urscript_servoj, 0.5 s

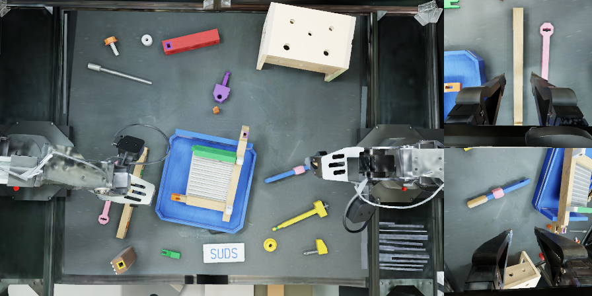R joints 0 -37 51 0 53 -94, 4 -223 158, 0 39 -92, -8 92 39, 34. L joints -6 -7 40 -16 60 -74, -85 218 84, -24 8 -97, 24 97 2, 34. Camera -4 -1 859, 5 -2 -100, 1 -100 2
servoj([0.0061, -0.6517, 0.8840, 0.0014, 0.9179, -1.6375]) # right
rq_move(112) # right
servoj([-0.1019, -0.1171, 0.7023, -0.2815, 1.0477, -1.2987]) # left
rq_move(110) # left

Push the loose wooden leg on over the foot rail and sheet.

servoj([0.0061, -0.6498, 0.8846, 0.0031, 0.9179, -1.6398]) # right
rq_move(110) # right
servoj([-0.1229, -0.0622, 0.7486, -0.3007, 0.9490, -1.2844]) # left
rq_move(107) # left
